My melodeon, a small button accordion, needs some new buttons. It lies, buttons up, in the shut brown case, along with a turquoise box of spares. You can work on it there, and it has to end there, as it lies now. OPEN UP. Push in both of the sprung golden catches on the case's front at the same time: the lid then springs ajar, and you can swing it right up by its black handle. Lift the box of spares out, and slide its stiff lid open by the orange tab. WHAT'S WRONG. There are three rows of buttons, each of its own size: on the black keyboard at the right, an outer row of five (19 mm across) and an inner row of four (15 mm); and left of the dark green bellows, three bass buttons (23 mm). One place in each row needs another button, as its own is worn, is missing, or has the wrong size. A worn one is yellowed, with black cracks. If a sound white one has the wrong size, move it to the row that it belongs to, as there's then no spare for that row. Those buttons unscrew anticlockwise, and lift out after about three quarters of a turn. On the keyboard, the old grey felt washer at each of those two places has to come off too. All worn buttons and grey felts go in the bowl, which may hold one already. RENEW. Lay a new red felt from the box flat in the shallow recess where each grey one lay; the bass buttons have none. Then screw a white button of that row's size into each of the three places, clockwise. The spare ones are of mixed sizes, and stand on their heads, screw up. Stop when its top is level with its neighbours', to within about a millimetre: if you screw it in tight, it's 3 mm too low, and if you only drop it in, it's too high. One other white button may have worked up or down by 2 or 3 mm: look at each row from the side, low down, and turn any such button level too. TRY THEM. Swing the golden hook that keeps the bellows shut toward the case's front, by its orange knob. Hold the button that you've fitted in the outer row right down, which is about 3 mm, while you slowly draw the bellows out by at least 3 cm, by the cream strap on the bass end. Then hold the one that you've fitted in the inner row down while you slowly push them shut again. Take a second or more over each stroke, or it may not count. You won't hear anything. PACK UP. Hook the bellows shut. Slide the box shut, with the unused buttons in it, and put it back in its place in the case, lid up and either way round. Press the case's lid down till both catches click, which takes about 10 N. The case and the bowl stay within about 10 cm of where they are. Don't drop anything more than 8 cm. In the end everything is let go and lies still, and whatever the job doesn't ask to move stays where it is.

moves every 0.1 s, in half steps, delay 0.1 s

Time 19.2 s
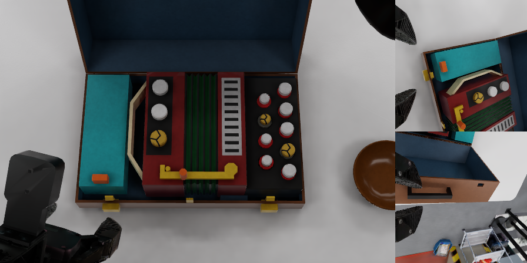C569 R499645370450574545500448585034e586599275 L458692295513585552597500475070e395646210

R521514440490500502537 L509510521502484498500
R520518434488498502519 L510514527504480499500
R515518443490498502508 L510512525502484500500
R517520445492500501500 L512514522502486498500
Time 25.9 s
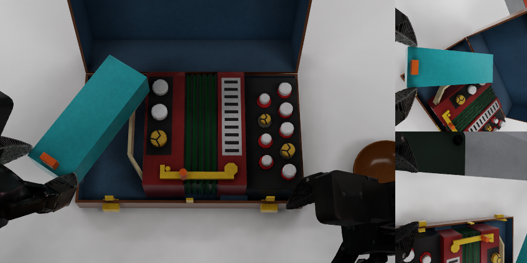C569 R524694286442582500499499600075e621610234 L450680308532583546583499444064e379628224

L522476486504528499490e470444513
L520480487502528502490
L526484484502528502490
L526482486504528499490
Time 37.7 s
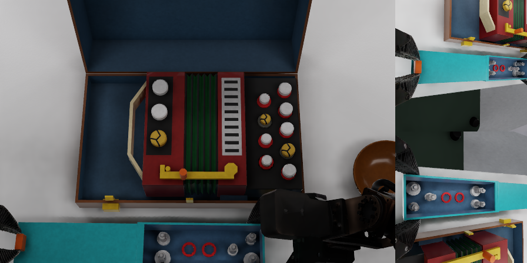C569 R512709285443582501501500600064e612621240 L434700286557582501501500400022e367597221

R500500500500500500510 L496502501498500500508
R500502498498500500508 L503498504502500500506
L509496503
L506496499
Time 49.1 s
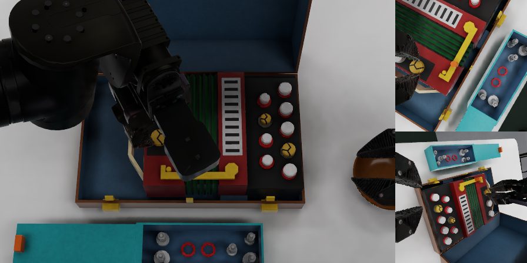C569 R545677306430568522530500595030e627597222 L483692321499600500418499443022e412603279

L508498497500444498490e505532493
L508500497500444498490
L508498497500444498490
L508498499502442498490
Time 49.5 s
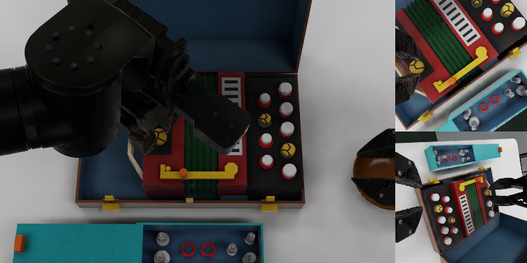C569 R545677306430568522530500595030e627597222 L482692321499600500449499414022e415608279

L508498499502440498490
L508500499500438498490
L508498499500436498490
L508500499500432498490
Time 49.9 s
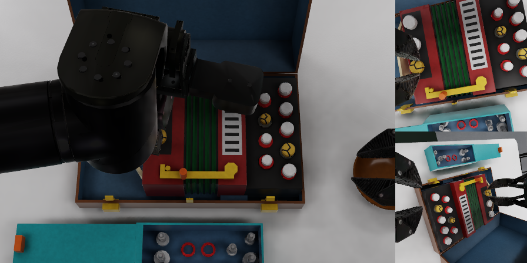C569 R545677306430568522530500595030e627597222 L482691322499600500487500401022e420612279

L508500499500454498490
L506500499500476498490
L506498501502486500490
L506498501502486500490
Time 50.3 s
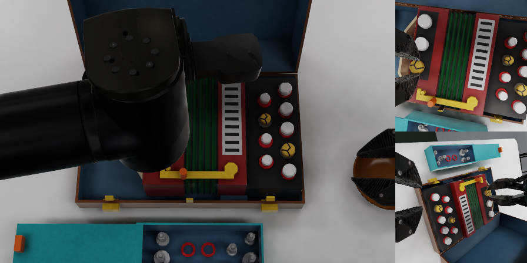C569 R545677306430568522530500595030e627597222 L482692321500600499516499401022e426616279

L506498499500488500490
L507504495500486500490
L508506497500492498514
L506506497500498498514
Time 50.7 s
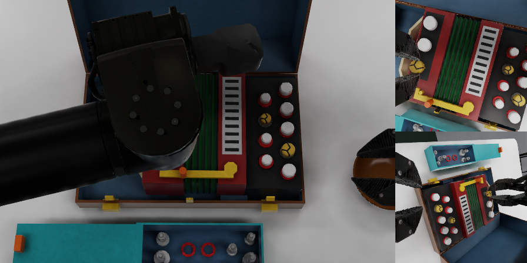C569 R545677306430568522530500595030e627597222 L482691322499600500525500403023e429624276

L506500497500500498511
L506500497500500498505
L506500497
L504500497
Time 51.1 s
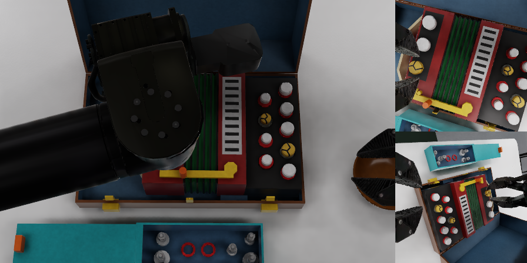C569 R545677306430568522530500595030e627597222 L483691322500600500525500403034e430625275

L504500497
hold
L502488498
L502478498
L499470504
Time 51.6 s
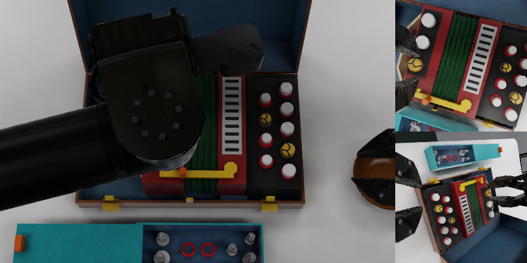C569 R545677306430568522530500595030e627597222 L483690321501600499525499403034e430624275

L495472507500502500500
L497482505
L496492503
hold
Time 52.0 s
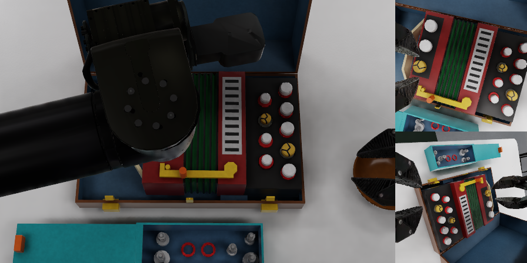C569 R545677306430568522530500595030e627597222 L483686322501600499523499403034e428621277

hold
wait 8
L502500500500506500500
L502500500500510500500
L500502500500522500500
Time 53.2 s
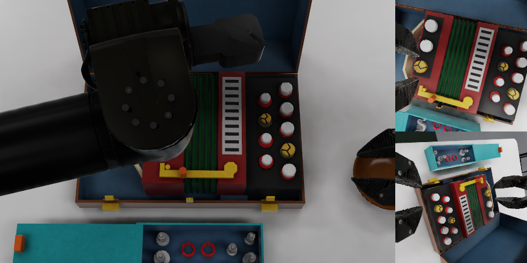C569 R545677306430568522530500595030e627597222 L483686322501600499521499402034e428621277

L500504498500532500500
L499504496500534500500e470482503
L501504496502534500500e471472507
L499496504504526501500
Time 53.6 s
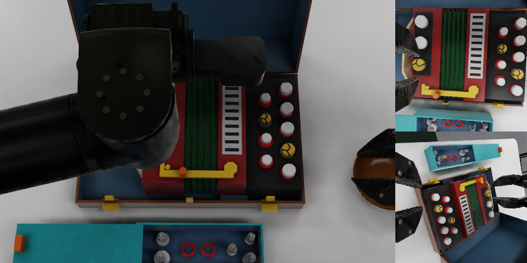C569 R545677306430568522530500595030e627597222 L483687321500600499496499400034e423620276

L500498502502516502500
L500500500500508500500
hold
Le499492504
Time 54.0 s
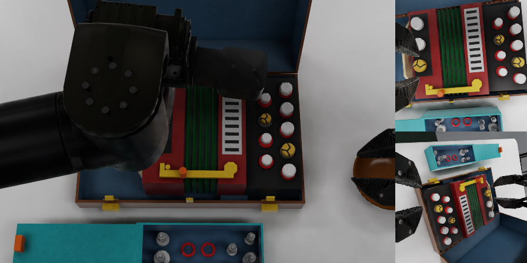C569 R545677306430568522530500595030e627597222 L483687321500600500489500401034e421618277

Le501492504
L499498504
hold
hold
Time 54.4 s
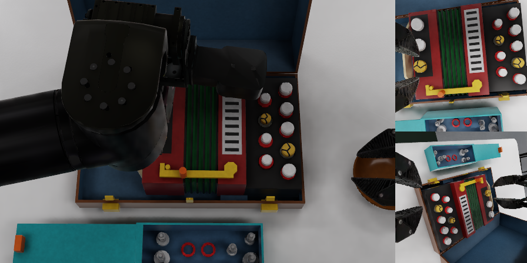C569 R545677306430568522530500595030e627597223 L483687321500600500489500401034e420617277

hold
R477500506497502494511 L481490493504494489506
R453500512494504489511 L461478486506486477506
R426490518496504488509 L452478479506484473505
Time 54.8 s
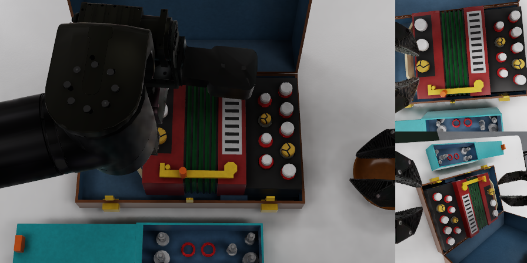C569 R542679307434572521532502595037e626599226 L479685321507600503494503400038e414619273

R424492520496504486500 L456482477506488473500
R435492514496502490500 L466488479504490477500
R436490518496502490500 L467490483503490479500
R432496521494504487500 L467490481502490477500e443518436
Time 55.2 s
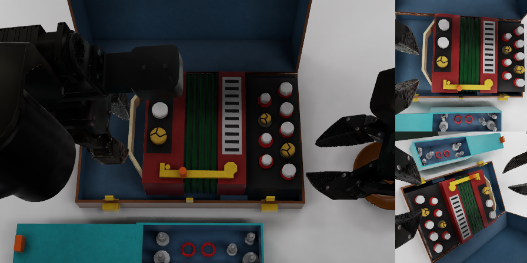C569 R530680310442579520536503593041e619607238 L471681317524597508503507400040e398624260

R424492520494504487500 L461492482502490477500
R430494521496506486500 L461492482502490477500
R429496524496506486500e416542580 L459492482502488477500
R429498522494504487500e411536577 L459492482503488479500
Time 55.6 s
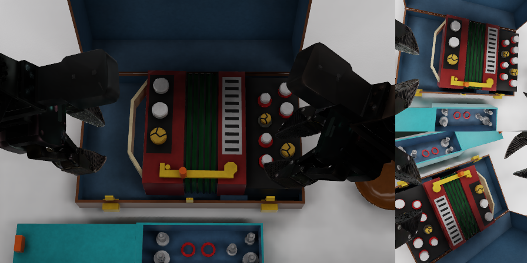C569 R518680312451585518540503592041e608614252 L464680315536592511510508401040e389627248

R429498522494506487500 L459494482500490478500
R431500523496508485500 L457494483500490476500
R428500520494506487500 L453496485501488480500
R428504518494506489494e406486558 L453498483501488480489
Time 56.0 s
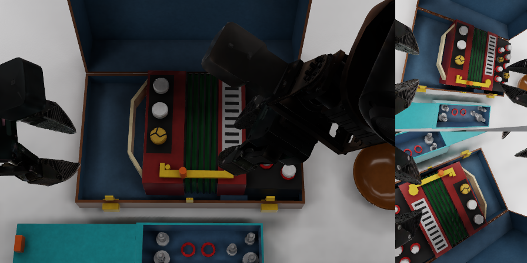C569 R504681316461591516544503590041e588620266 L456678312550585516518507402040e382628232

R434506521496508486494e413466554 L457498483499490478489
R447508523496506485495 L457500485499490480491
R464506516496504490500 L470502491500492488500
R473510508497504492500 L474504490498494490500
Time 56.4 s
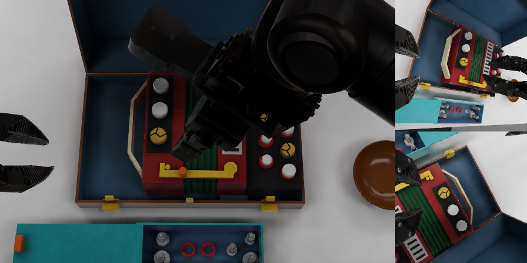C569 R492682319470594515548502587035e571616275 L448677309561577519525505403030e378627219

R477516508497504492500e462472518 L480500491498496488500
R473514506499502492500e467468520 L479502493498496488500
R484510513501502492500 L485500494498496490500
R485508506499502494500 L487500494499496492500
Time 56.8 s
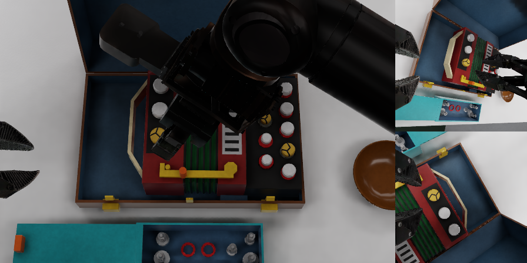C569 R487685320475596513551501586035e564612278 L444677308565573520528502404030e378627213

R487508506 L491498495499496492500
R488508504499502496500e484470513 L491500495499496494500
R488506504499502496500e484462515 L491500497499498494500
R496506513501502492500 L493500495499498494500
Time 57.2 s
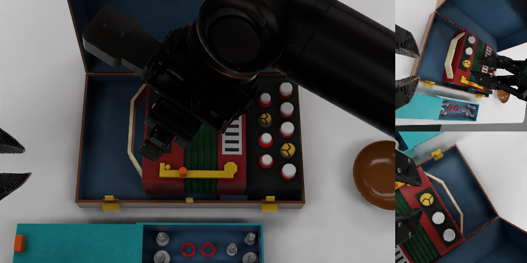C569 R483686321477596512552502585035e559610280 L442676307568570522530501405030e378628210

R493506505 L493500497
R494502501
Re503486504
Re505486503
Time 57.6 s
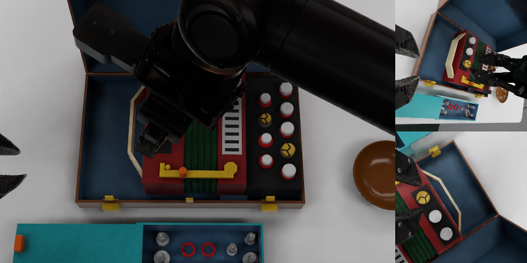C569 R482687321479597512553501585035e556607281 L441676306569569522530500405030e379629209

R505498503
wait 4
R498500500
R498502502
R498506502
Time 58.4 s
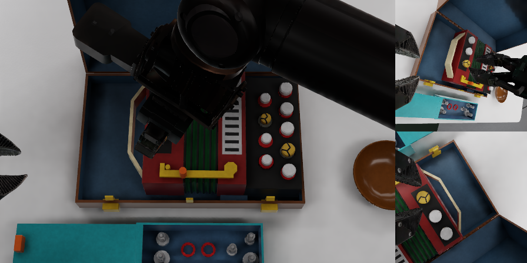C569 R482687322479597513552500585035e557604282 L441676306569569522531500405030e379629209

R496508501e501474506
R494514501e501472506
R506516509
R503512504
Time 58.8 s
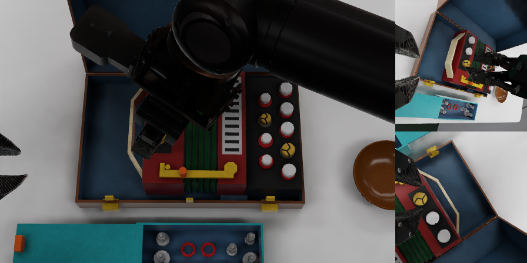C569 R482690322479597513552500585035e556602282 L441676306569569522531500405030e379629209

R498512500
R498514500
R500516498e500492502
R500514498e500488502
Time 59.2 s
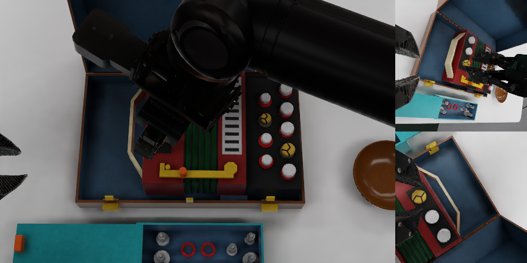C569 R481692322479597512553501585035e556602282 L441676306569569522531500405030e379629209

R504510501
R500506500500500500475
R498502498500500500475
R500502498500500500481
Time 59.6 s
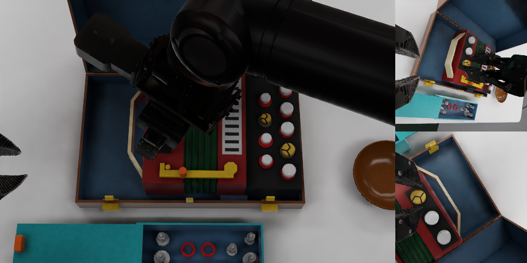C569 R481693322479597513553500585026e556601283 L441676306569569522531500405030e379629209

R500502498500500500489
R500502498500500500489
R500502498500500500489
hold
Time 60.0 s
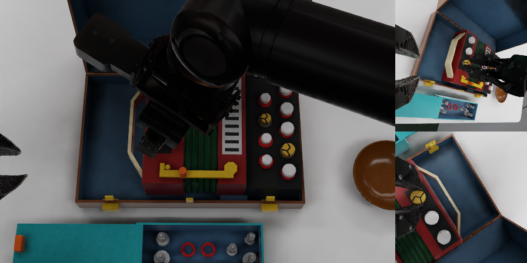C569 R481693322480597513553500585022e556600283 L441676306569569522531500405030e379629209

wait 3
R500500500500484500490
R500500500500468500490
R500496500500462500490
R500498500500462500490
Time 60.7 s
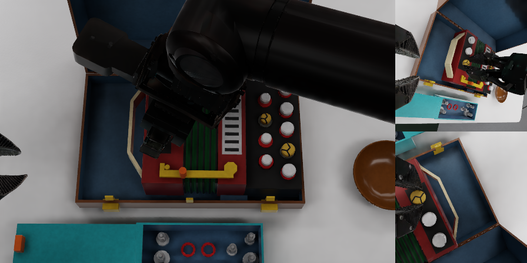C569 R481693322477597508536500593022e556597283 L441676306569569522531500405030e379629209

R502498500500462498490
R502498500502462498490
R502498500502462500490
R502498500500462500490e504490501
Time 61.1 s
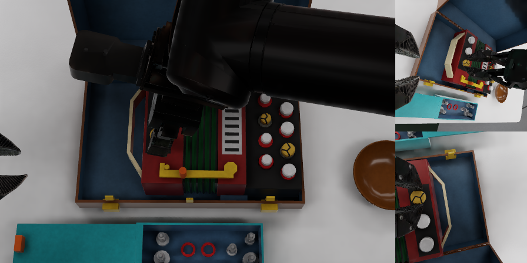C569 R481693322475597502510500600022e556592284 L441676306569569522531500405030e379629209

R500498500500464500490e504496499
R500500500500464500490
R500500500500462500490
R500498502502462500490
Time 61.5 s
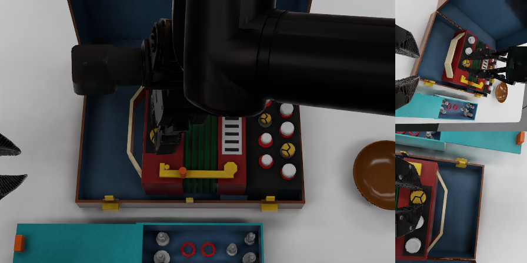C569 R481693322476597496486500599022e557591284 L441676306569569522531500405030e379629209

R500500502502464500490
R500498502500464498490e500512500
R500498502500478498490e500514500
hold
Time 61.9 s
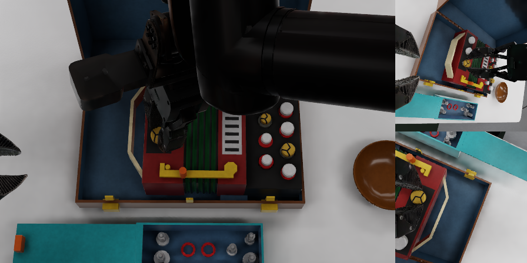C569 R482693322478597491461500592022e556590284 L441676306569569522531500405030e379629209

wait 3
R498496502
R498492502
R500488502
R500484502e510506498
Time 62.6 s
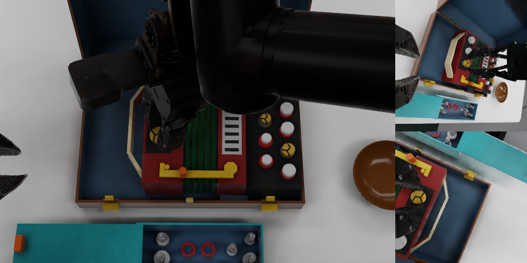C569 R481692322478597490460500592022e557591284 L441676306569569522531500405030e379629209

R500482502e512508498
R498488502
R498488502
R500486502
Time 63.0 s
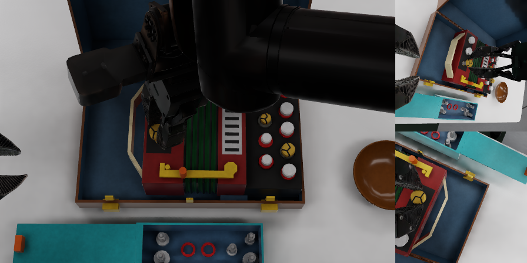C569 R481690322478597490460500592022e558592284 L441676306569569522531500405030e379629209

R500484502
R500484502
R500484502e508504499
R500486502e508506499
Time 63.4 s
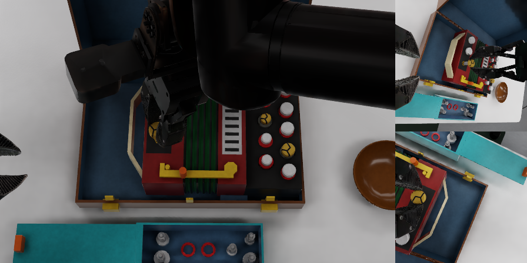C569 R482687323478597490460500592022e559591284 L441676306569569522531500405030e379629209

R498488498
R500486500
R500486502
R500488502
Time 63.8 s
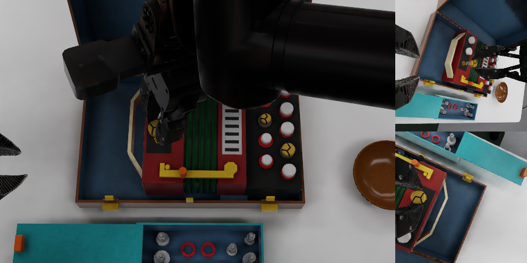C569 R481685322478597490460500592022e560591284 L441676306569569522531500405030e379629209

R500494502
R501496504
R501496504
R501496504
R500496502e504506499
Re504508499
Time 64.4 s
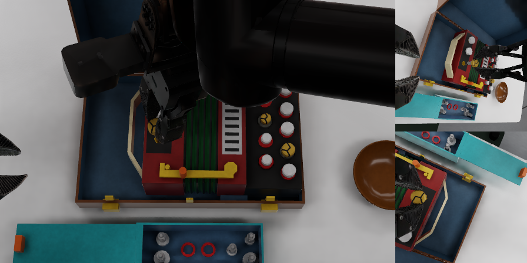C569 R482684323478597491460500592022e560591284 L441676306569569522531500405030e379629209

hold
hold
hold
hold
hold
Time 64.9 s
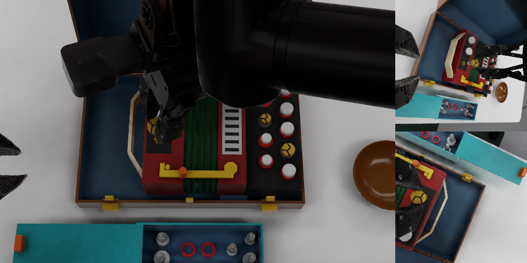C569 R481684323478597490460500592022e560591284 L441676306569569522531500405030e379629209

hold
hold
R526502498502494500490
R552502496504488497490
R572504495505484495490
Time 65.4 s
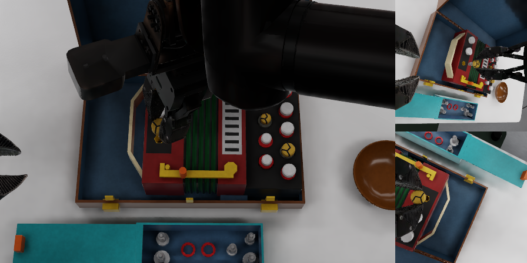C569 R485684322478597491457499590022e563591283 L441676306569569522531500405030e379629209

R571502491508480497490
R569502491506482497490
R569504491505484495490e556498485
R571504491505482495490e558498481
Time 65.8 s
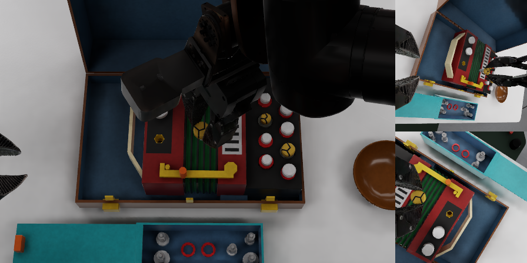C569 R499685321482598493446496584022e575588281 L441676306569569522531500405030e379629209

R571506487504482497490
R545504493502490498490
R547504492501490496490
R559504491503482495490
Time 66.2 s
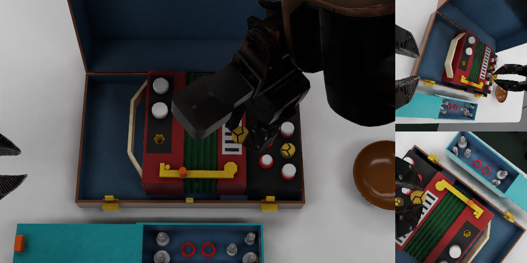C569 R511685319485599494438496578022e585587278 L441676306569569522531500405030e379629209

R578506492505482495490
R548504494504490497490
R548504494502488498490
R560504493503482495490
